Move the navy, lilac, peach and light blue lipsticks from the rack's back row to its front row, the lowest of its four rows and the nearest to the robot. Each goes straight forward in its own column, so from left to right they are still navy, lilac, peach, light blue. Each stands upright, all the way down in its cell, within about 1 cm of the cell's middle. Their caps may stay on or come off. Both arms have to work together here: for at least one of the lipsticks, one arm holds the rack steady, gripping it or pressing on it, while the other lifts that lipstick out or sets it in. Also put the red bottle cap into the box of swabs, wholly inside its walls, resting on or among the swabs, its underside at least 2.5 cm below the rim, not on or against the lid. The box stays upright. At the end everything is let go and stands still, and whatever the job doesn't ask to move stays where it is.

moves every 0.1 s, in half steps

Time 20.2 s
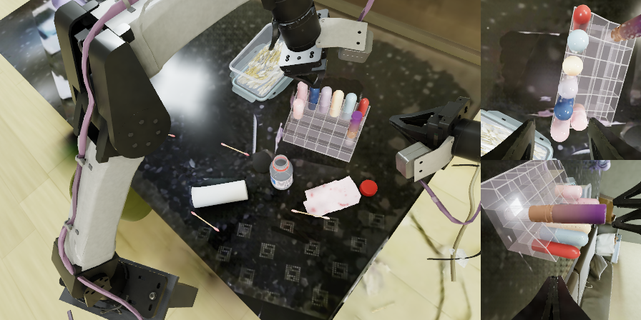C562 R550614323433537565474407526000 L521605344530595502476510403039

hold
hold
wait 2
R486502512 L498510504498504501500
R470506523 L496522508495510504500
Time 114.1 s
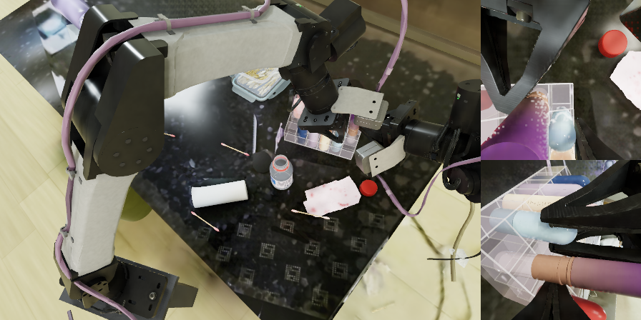C562 R537622329432538563473408527000 L531624322541589480458499409019

R512552477476508496500 L500516500
R512552477476508496500 L500518500
R512552477476508496500 L500520500
R512552477476508496500 L500520500
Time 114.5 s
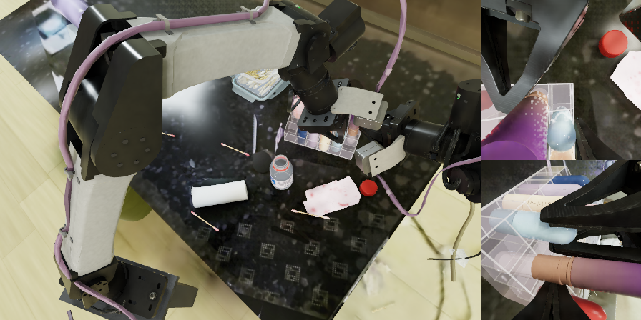C562 R537622329432538563473408527000 L531624322541589481458500409019

R512552477476508496500 L500520500
R512552477476508496500 L500520500
R512552477476508496500 L500520500
R512552477476508496500 L500518500
R512552477476506496500 L500518500
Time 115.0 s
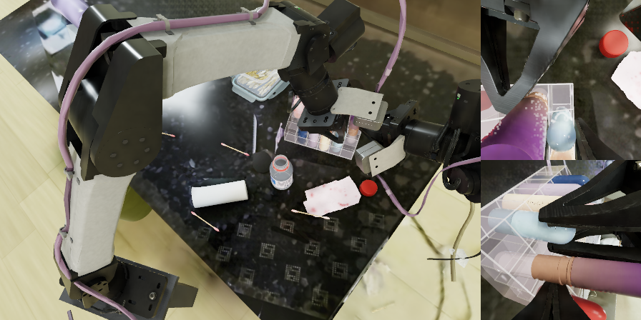C562 R537622329433538563473408527000 L531624322542589481458500409019

R512552477476506496500 L500518500
R512552477476506496500 L500516500
R512552477476506496500 L500516500
R512552477476506496500 L500516500
R512552477476506496500 L500514500
R511552475476506496500 L500514500
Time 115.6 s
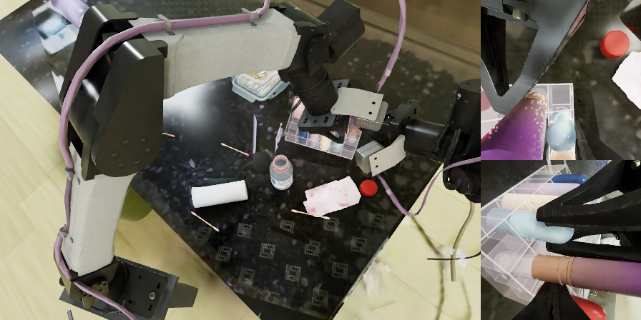C562 R538622329433538564473408527000 L531625322542589481458500409019

R509552477476506496500 L499512498
R508552475476506496500 L497506500
R508552475476506496500 L496504498
R508552475475506498500 L496504498
R511552475475506498500 L496504498
R509552477476506496500 L496504498
R508552475476506496500 L496504498
R508552475475506498500 L496504498
R508552475475506498500 L496504498
R509552477476506496500 L496504498
R508552475476506496500 L496504498
R509552477475506498500 L496504498
R508552475475506498500 L496504498
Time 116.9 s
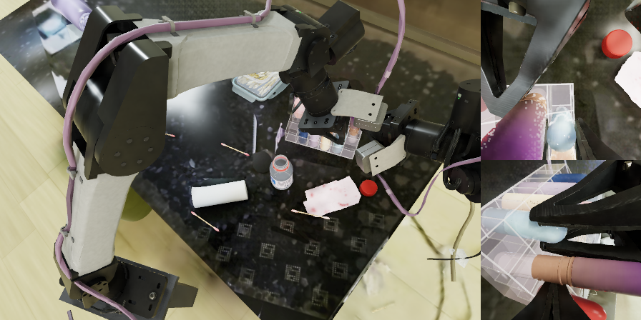C562 R538622329433538564473408527000 L532626322542589480458500409019

R511552475475506498500 L496502498498500501514
R508552475476506496500 L497502500498500501513
R508552475475506498500 L496502498498500501511
R508552475476506496500 L495494497
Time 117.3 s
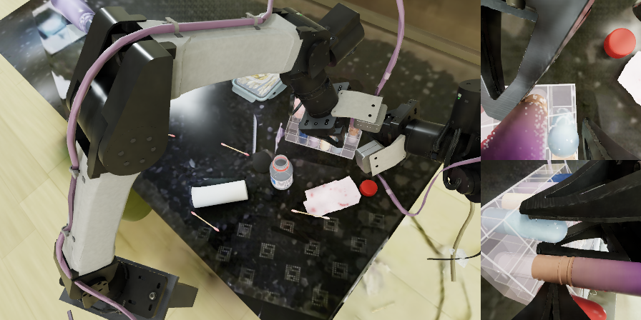C562 R538622329433538564473408527000 L532627322542588480458499409031

R508552475475506498500 L495494497
R508552475475506498500 L495494497
R505524488486504499500 L495480497
R503496500497502500500 L493466498
R501474510506500500500 L493454498
R514458504 L493444498
R526440497 L492436496
R536438493503506503500 L487428485500496500507
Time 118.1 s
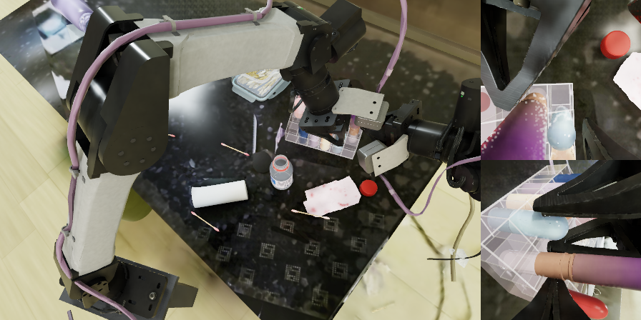C562 R540622328434541563473409531000 L531625322541589479458498409032

R539436493502510506500 L485418473502490499507
R541434489501516510500 L487412459504478499509
R542430488497520513500 L488412442503466497506
R552424490497524515500 L499422436505458496508
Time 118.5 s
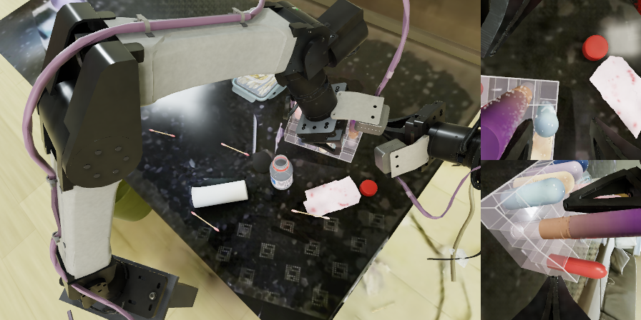C562 R547620325439545565480411541000 L529621316539590483467496406043

R559422495497528515500 L507434437503452495505
R561428495496528517500 L522446448503448495507
R560436494493528516500 L533450459505446493505
R560440494493528516500 L546456474505444493506
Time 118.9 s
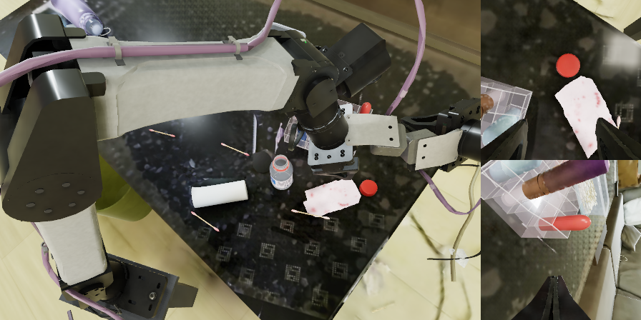C562 R557615323447547570493415552000 L531620305539592491486496401051

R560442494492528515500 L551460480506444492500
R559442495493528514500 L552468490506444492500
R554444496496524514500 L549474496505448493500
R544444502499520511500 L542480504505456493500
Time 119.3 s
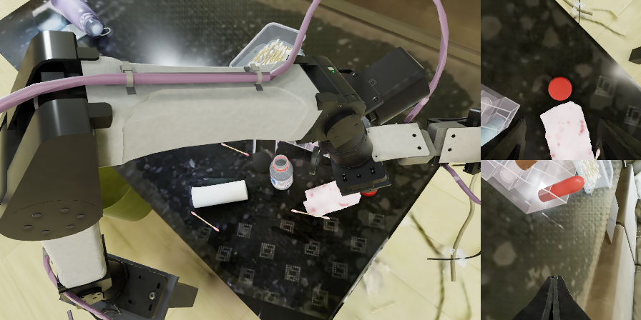C562 R566614320454552572506421561000 L538620300539592501508498400053

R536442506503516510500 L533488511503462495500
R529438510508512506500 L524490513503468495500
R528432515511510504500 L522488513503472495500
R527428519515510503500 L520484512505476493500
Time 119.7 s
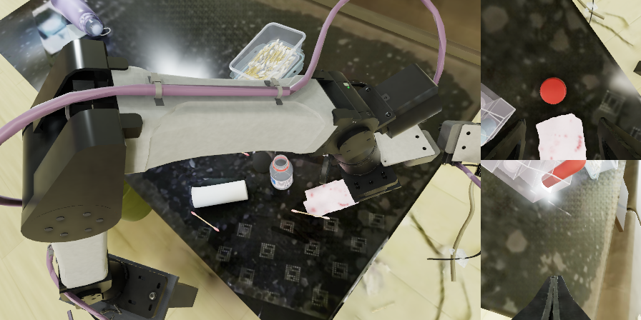C562 R570615318457556571515427567000 L540624301537593506521498402053

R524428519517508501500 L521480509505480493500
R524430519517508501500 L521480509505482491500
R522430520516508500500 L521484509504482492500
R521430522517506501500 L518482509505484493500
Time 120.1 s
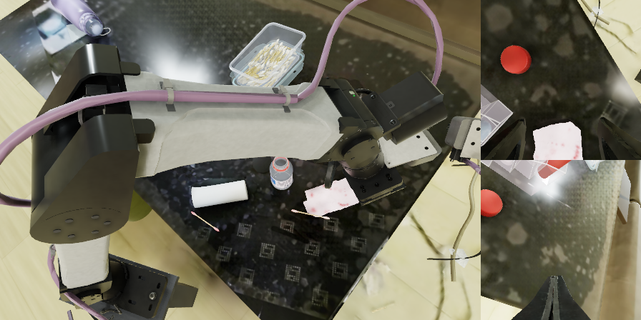C562 R573615318459558571519430568000 L541625301537592509528498404053

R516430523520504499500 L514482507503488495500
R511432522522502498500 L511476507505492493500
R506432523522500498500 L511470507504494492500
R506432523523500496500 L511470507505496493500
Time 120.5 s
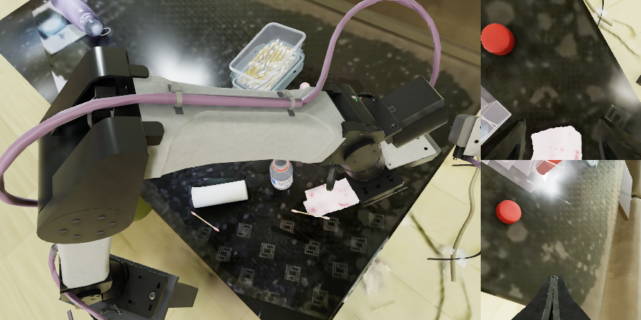C562 R574614318460558571521430569000 L541626301537592511531499405053

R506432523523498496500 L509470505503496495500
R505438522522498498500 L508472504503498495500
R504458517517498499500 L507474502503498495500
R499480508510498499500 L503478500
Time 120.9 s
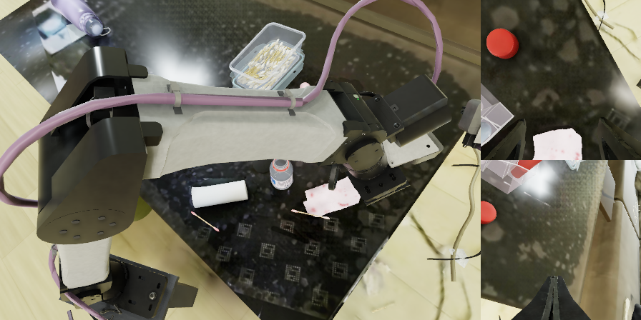C562 R575606320462552576520424562000 L542626302537592512533499405053

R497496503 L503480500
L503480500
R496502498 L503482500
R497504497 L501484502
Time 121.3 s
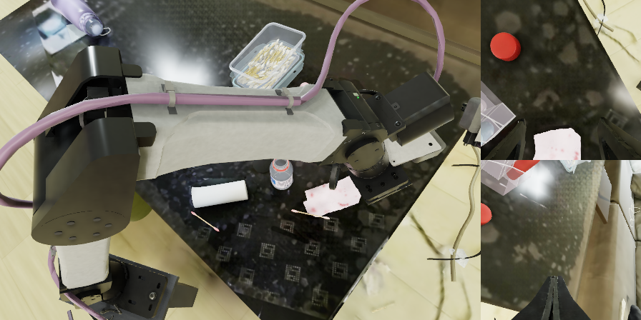C562 R575605321461551577519423561000 L543624302538592513533500406053

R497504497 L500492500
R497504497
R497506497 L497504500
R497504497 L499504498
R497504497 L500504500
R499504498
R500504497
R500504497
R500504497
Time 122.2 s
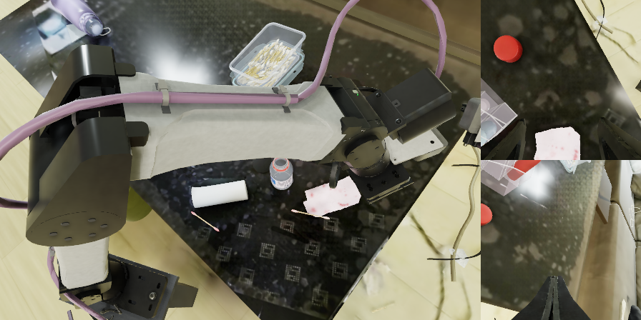C562 R575606321461551577519423561000 L543623302539591513533500406053

hold
L500504500
L499504498
L500504500
R514494488494516508500 L507504502503488497500
R527486480487532516500 L515504506508474494500
R550470463479560528500 L527504514515452487500
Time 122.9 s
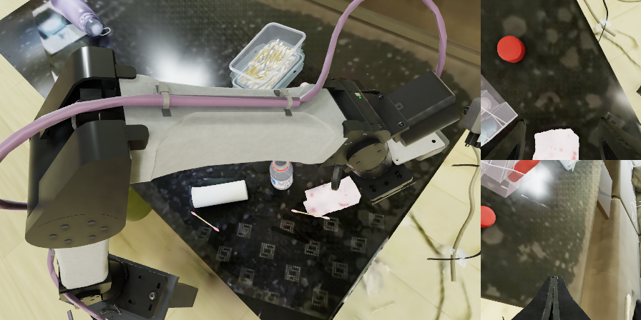C562 R576604319464552578527426562000 L544622302539590517538501408053

R572462452471582537500 L538506520523434481500
R586462444466596544500 L537512534528422477500
R589470438460604549500 L534522550530414477500
R591482434456608553500 L526528562530410477495
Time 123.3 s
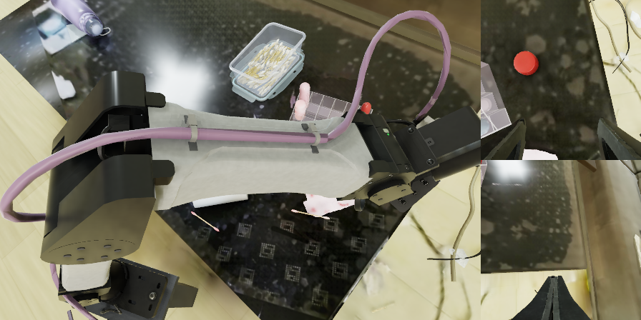C562 R586595311488557581564442550000 L550622304538583541566507425053

R592480433454610554500 L518526568532408476495
R592472436459606550500 L510524568532406476500
R588470434463602546500 L501524564533406477500
R568482441468584537500 L492528559531410481500
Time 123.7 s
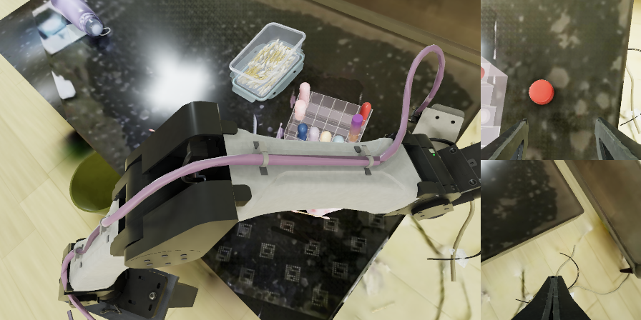C562 R598589303511570570593467519000 L556623312526571565592503460050

R551490449472566529500 L480532554530416486500
R531500466480542520500 L469534541522438495500
R523504478488526510500 L462532532517458504500
R515508490491516505500 L460528521512476511500
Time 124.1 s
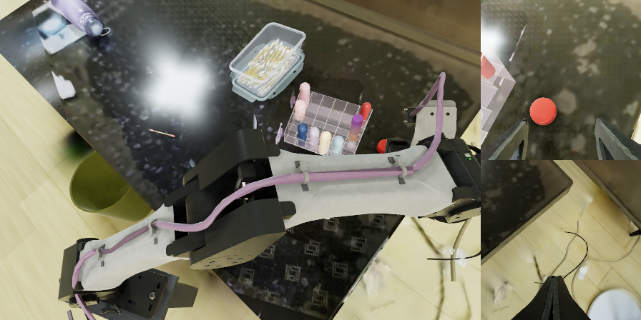C562 R602588297517577561598478502000 L557624317512564576599496487050

R513504497493510501500 L468524514509486511500
R514500501496506498500 L473526512506492510500
R514498504 L476528509505494512500
R511496507 L476530509505494512500
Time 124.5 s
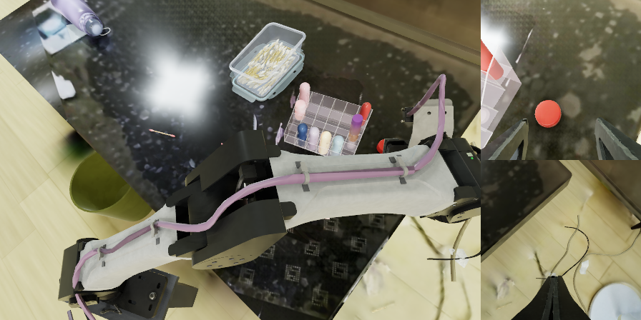C562 R603590297518579559598479499000 L556623318510562577599496490050

R508492504 L476530509505494512500
R505494503 L481530508505496512500
R503496500 L484528506502498512500
L488518502501500507500
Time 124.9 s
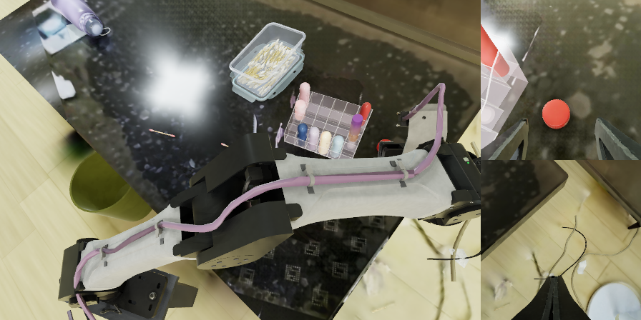C562 R604589297519579559597478499000 L554627318506561579600500492050

L493508501
hold
L506490500
L508486501
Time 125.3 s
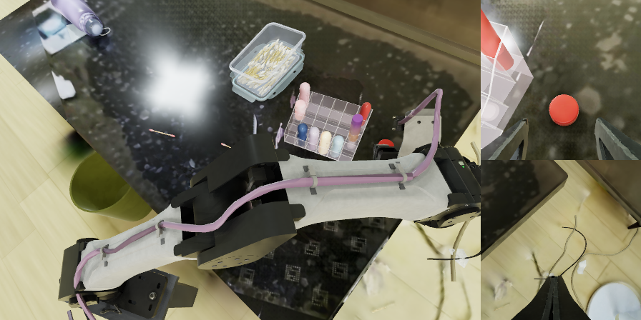C562 R604589297519579559597478498000 L553629318505562579600503492050

L507488502
L506488500
L506488500
L503490500
L503490500
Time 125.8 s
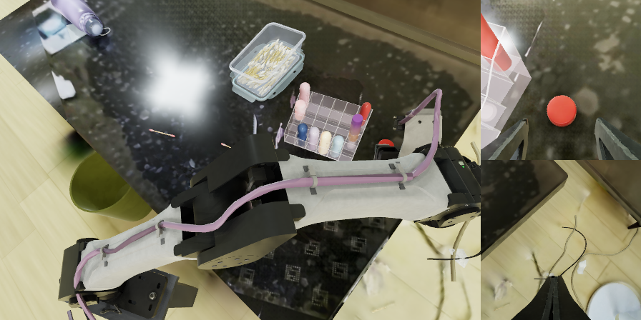C562 R604589297519579559597478498000 L553629318505561579600502492050

L502490499
L502490499
L502490499
L501490502
L503490500
L503490500
L502492499
L502502512
L500516521
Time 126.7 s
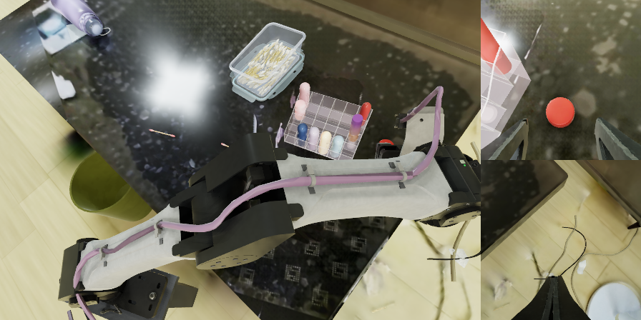C562 R604589297519579559597478499000 L554627318506561579600501491050

L498522520
L495534522
L497536521
L499542517
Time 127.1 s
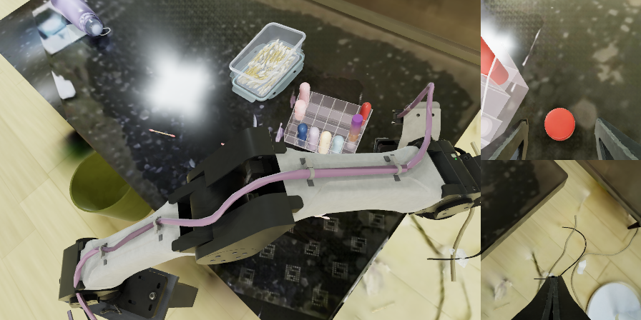C562 R604589297519579559597478499000 L554628321507560579600500491050

L497546513
L498546510
L495552507495500507500
L492558506496500508500
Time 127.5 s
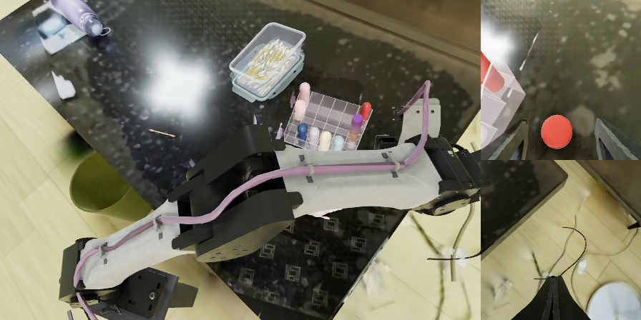C562 R604589297519579559597478499000 L554628323508560580600498491050

L492564506496500508500
L492566506496500508500
L490570506495500509500
L488572505493500511500
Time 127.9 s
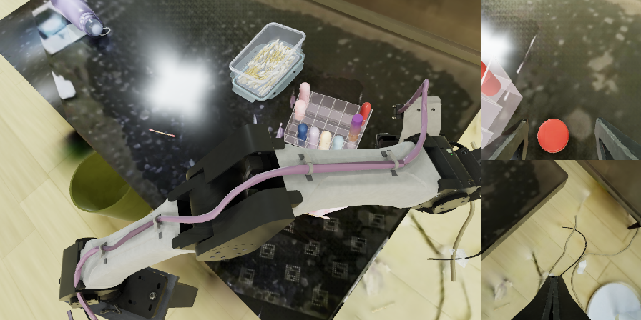C562 R604589297519579559597478499000 L555627323509559580600497491050

L487572503495500512500
L487572500495500512500
L487572500495500512500
L487572500495500512500
L487570500495500512500
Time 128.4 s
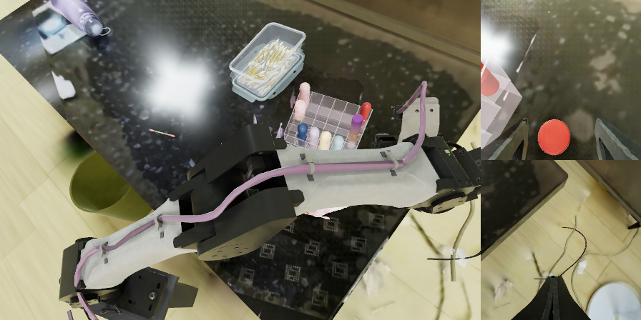C562 R604589297519579559597478499000 L555629324509559580600497491050

L487562500493500511500
L492540499495500507500
L497514500
hold
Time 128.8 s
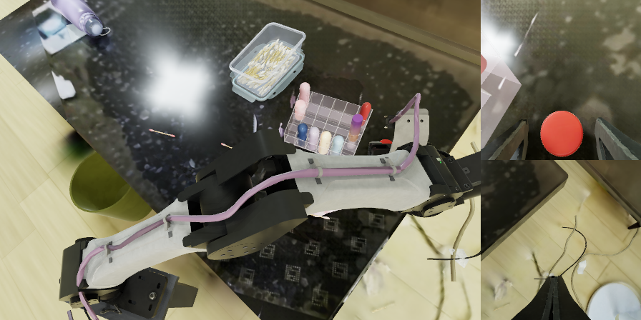C562 R604589297519579559597478499000 L553636324506561579600502491050

hold
L500502500
L500504500
L500504500500500500470
L500504500500500500470
L497504500500500500484
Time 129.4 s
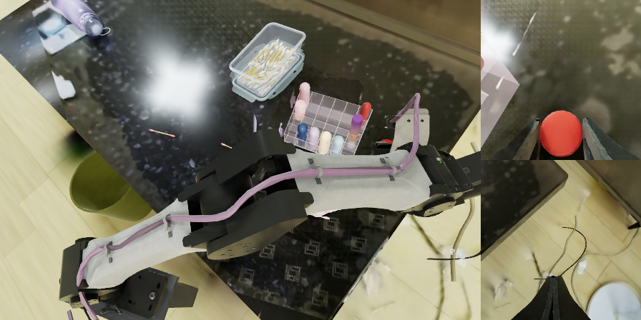C562 R604589297519579559597478499000 L554637324506561579600501491031

L497504500501500502490
L497504500501500502490
L497504500500500503490
L496486495
L496468493
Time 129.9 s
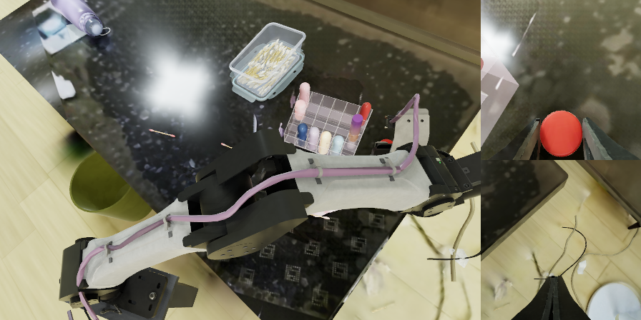C562 R604589297519579559597478499000 L554637324506561579600501491031

L498444486
L502420480
L505378478499502498490
L511340475499502493490
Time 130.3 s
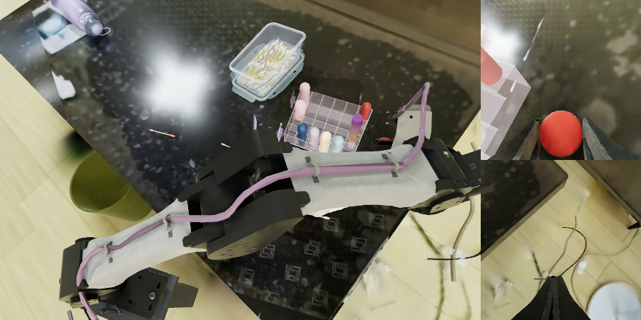C562 R604589297519579559597478499000 L552632323503563578599507491031

L512358477499502490490
L501342486497510490490
L486336493492518494490
L463338521489524496490
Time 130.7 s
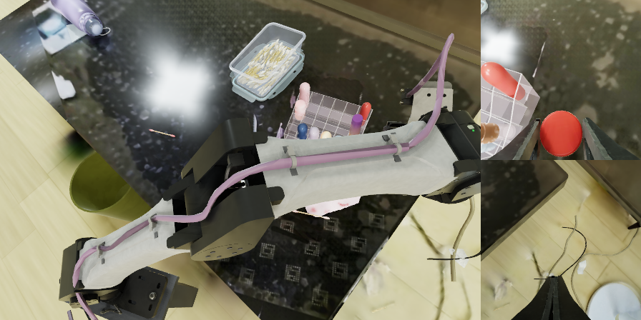C562 R604589297519579559597478499000 L552616321507565575599506486031

L448344544489528496490
L435382565489526496490
L441416570492526494490
L454440560494526492490
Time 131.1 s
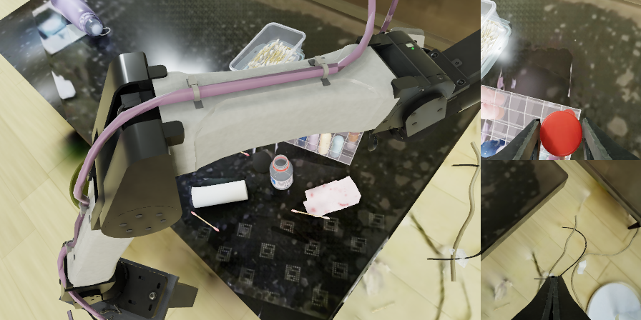C562 R604589297519579559597478499000 L538604332510572569597508477031

L464454551494528492490
L470450551495528488490
L470444551497528487490
L468442558498528486490
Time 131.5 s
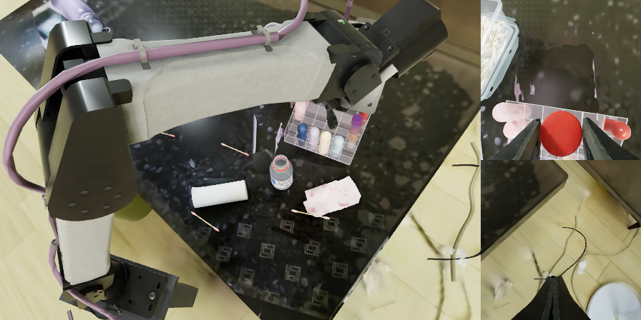C562 R604589297519579559597478499000 L528606340514578561594509467031

L467442564500526484490
L468446561500528484490
L470450561498528486490
L472450560498528486490
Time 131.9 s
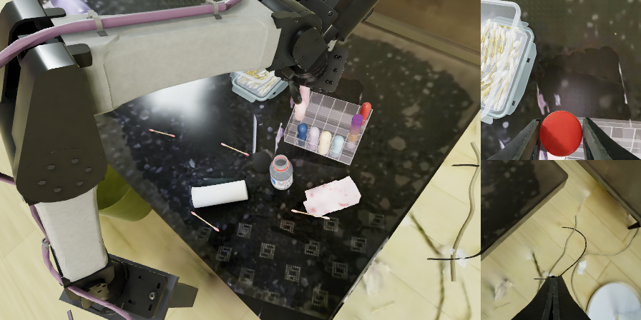C562 R604589297519579559597478499000 L518607351519582555591507459031

L473450562501528486490
L472452563500530487490
L472454563501530489490
L474454566501530489490
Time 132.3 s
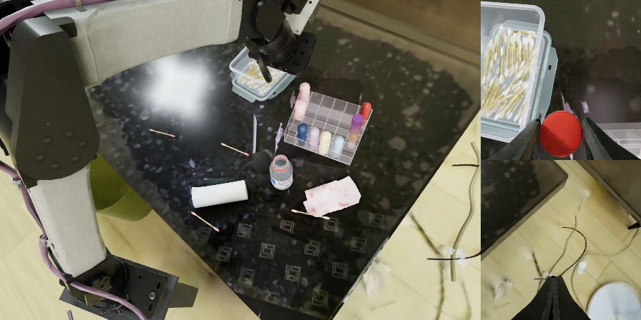C562 R604589297519579559597478499000 L508608362524585548587503450031

L478458568504526489490
L480470569504524489490
L479490565502522493490
L492494543500520494490
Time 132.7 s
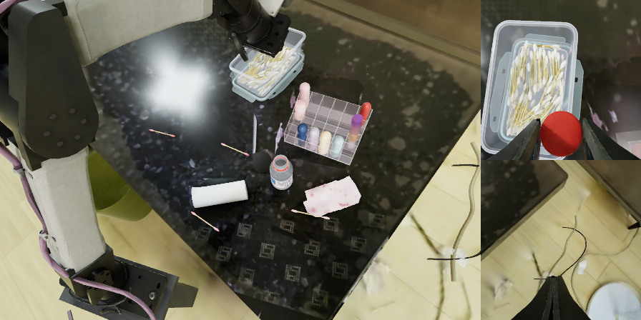C562 R604589297519579559597478499000 L500608373529585544583501444031

L499494540503516495490
L504490536506512492490
L507488539508510491490
L508488538508508491490
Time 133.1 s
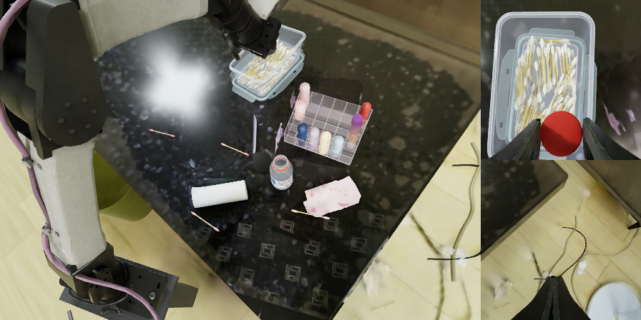C562 R604589297519579559597478499000 L497613376530587540581500441031

L505482543511504491490
L509474539512504490490
L515472534512504490490
L519470531512504490490
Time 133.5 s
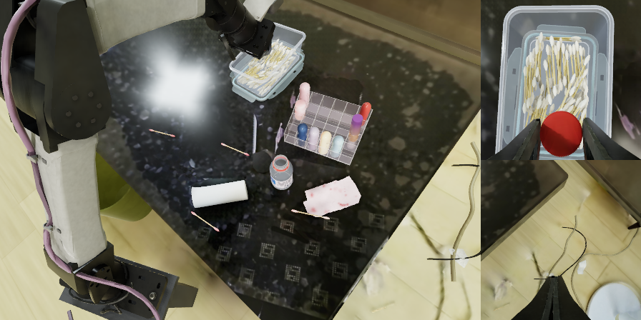C562 R604589297519579559597478499000 L495615378529587540581500441031

L517474533512504490490
L515476534512504490490
L512476537512502490490
L514472532512502490490
